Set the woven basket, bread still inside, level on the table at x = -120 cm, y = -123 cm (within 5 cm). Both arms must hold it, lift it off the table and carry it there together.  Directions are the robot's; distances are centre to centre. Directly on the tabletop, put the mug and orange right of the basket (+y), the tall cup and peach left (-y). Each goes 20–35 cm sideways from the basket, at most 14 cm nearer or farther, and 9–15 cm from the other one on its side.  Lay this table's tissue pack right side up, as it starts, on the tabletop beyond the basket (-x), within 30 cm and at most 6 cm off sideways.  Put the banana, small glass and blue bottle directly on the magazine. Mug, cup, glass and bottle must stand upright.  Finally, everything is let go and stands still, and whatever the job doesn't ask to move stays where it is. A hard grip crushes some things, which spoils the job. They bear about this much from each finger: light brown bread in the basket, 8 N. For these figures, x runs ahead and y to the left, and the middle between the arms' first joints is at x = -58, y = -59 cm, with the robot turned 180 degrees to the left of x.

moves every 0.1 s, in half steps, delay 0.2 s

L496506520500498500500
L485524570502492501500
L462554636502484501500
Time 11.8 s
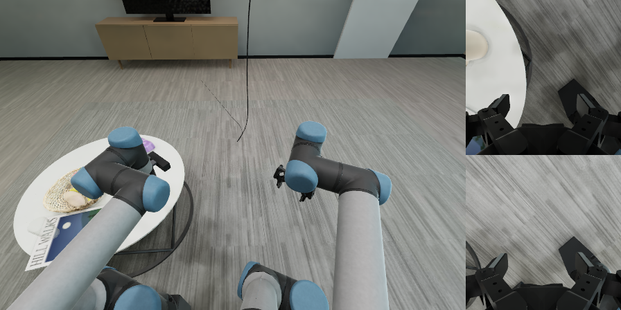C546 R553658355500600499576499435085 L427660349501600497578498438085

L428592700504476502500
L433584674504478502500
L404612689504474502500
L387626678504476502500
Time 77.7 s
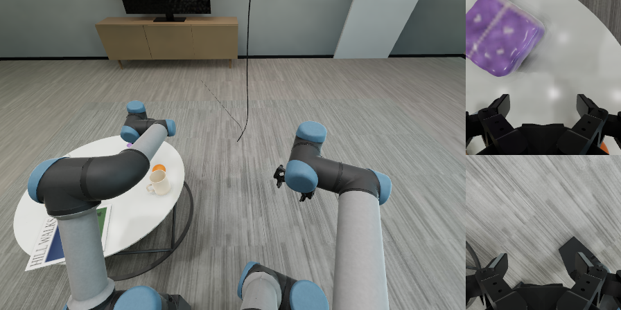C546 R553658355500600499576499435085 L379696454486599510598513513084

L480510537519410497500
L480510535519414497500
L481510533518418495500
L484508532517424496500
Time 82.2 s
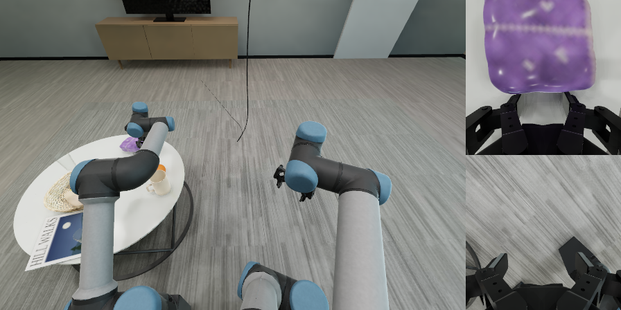C546 R553658355500600499576499435085 L359713478476597502510500599050

L450500504500488500500
L452500501
L453500493500510500500
L454500486500522500500
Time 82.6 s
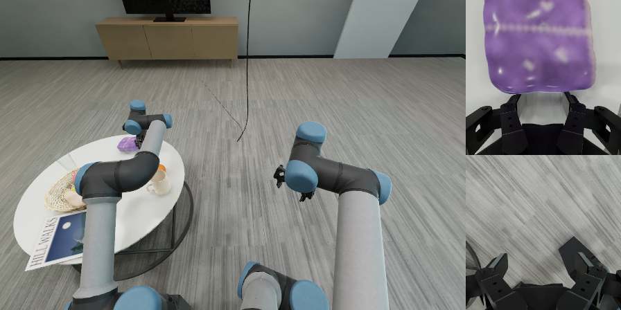C546 R553658355500600499576499435085 L354713480476597500501500600050

L453500482500532500500
L454498480501540498500
L464494482503532499500
L474490489503524499500
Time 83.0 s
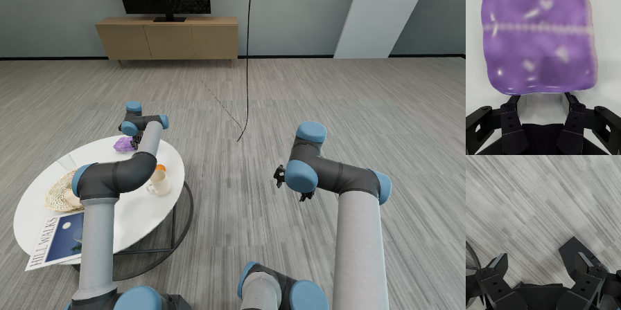C546 R553658355500600499576499435085 L349715479476597502510501599050

L496478489502514501500
L515464491502506501500
L517450492
L515438496
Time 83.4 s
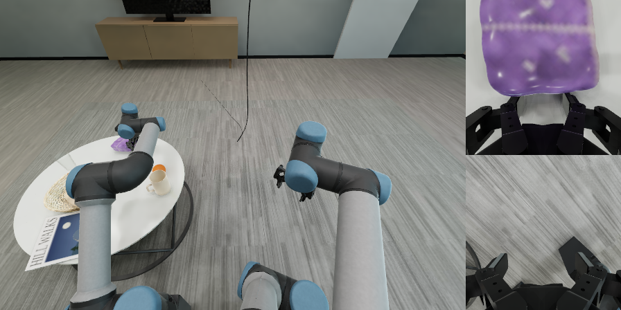C546 R553658355500600499576499435085 L347714477476597504520501598050

L509422489502500501535
L505408483500500500535
L502416486502500501535
L500430489503500499534
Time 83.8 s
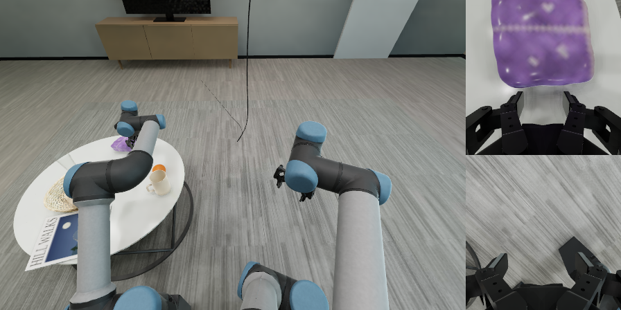C546 R553658355500600499576499435085 L348707475476597504520501598058

L501450494503500499520
L501466498503500499507
L500474500
L498480499
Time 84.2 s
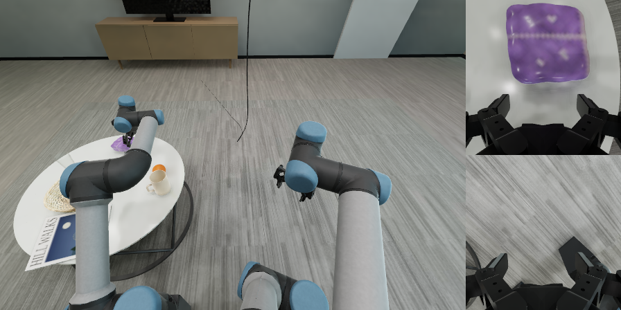C546 R553658355500600499576499435085 L349702474476597504520501598085

L498482499
L498486499
L498490499
L498494499
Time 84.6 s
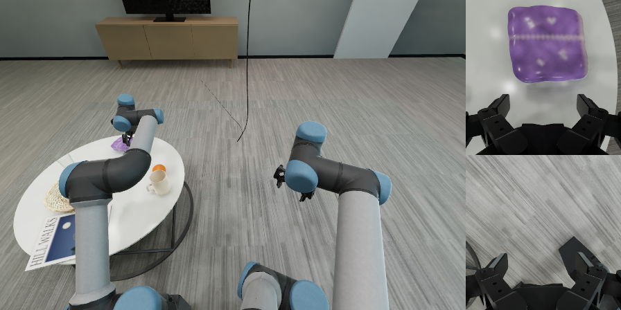C546 R553658355500600499576499435085 L349700475477597505520500598085

hold
hold
L500504500
L500506500
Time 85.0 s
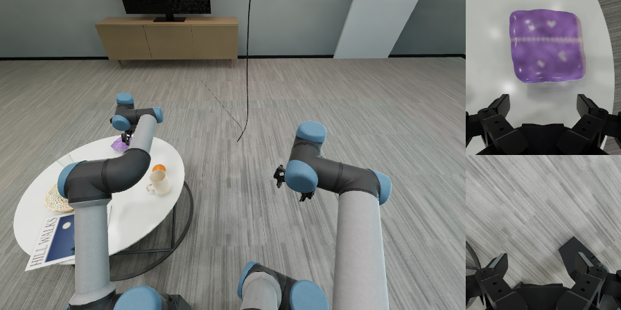C546 R553658355500600499576499435085 L349698474477597505520500598085

L500506500
L500506500
L500506500
L500506500
L500504500
L500504500
L500504500
L500504500
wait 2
L498500490498504499500
L488498462496510494500
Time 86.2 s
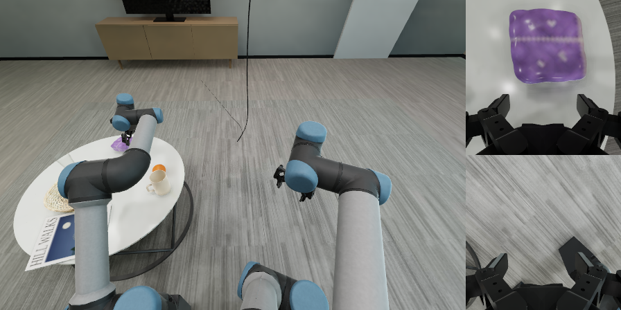C546 R553658355500600499576499435085 L349699474477597505520500598085

L477496422492518488500
L469490375489526480500
L465488334488532473500
L467486305489538469500
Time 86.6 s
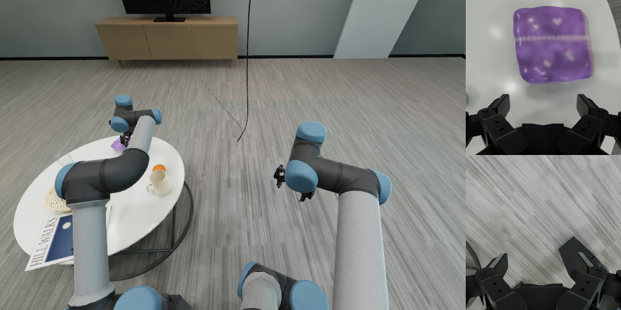C546 R553658355500600499576499435085 L347700469480598503525502597085

L475488293490538467500
L485488306494534469500
L492490344498528475500
L496490394501518483500
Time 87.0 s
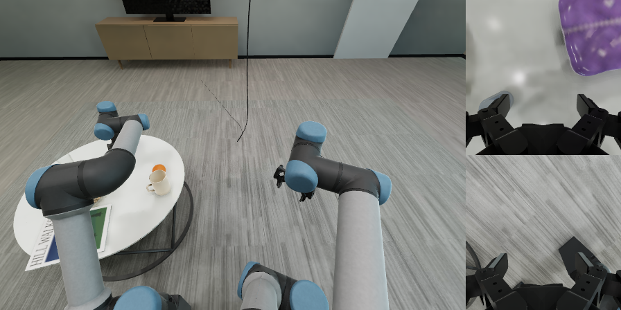C546 R553658355500600499576499435085 L343700446493600500539503592085

L499490436502510490500
L501490468502506496500
L500488485
L501488494
